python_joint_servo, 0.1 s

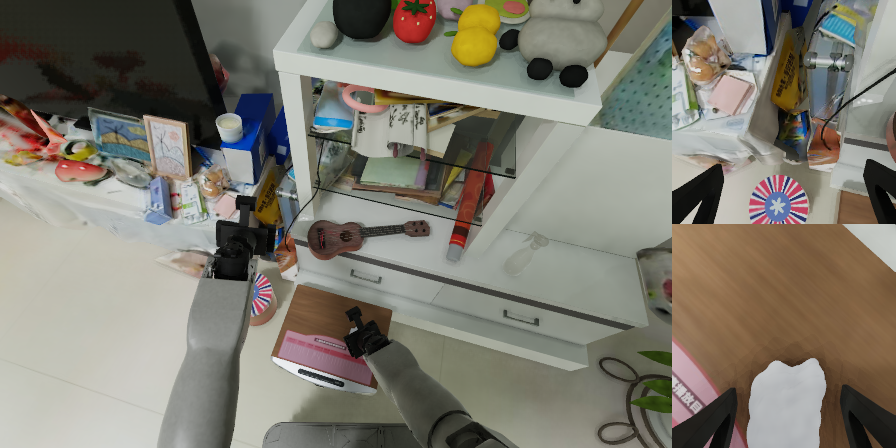R joints -7 3 25 33 3 -11 2, 436 -10 184, 43 24 -87, 48 -88 0, 65. L joints -5 8 -1 -98 -1 41 -1, 600 278 576, 79 8 -61, -2 -99 -15, 89. Torso joints -485. Base. Camera 162 59 1290, 53 0 -85, 1 -100 0
right.servo_j([-0.127, 0.050, 0.439, 0.569, 0.052, -0.186, 0.042])
right.gripper.move(0.065)
left.servo_j([-0.093, 0.142, -0.016, -1.709, -0.012, 0.713, -0.011])
left.gripper.move(0.089)
torso.move(-0.485)
base.move(0.000, 0.000, 0.000)

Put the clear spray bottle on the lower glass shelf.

right.servo_j([-0.031, 0.008, 0.439, 0.803, 0.052, -0.288, 0.045])
right.gripper.move(0.066)
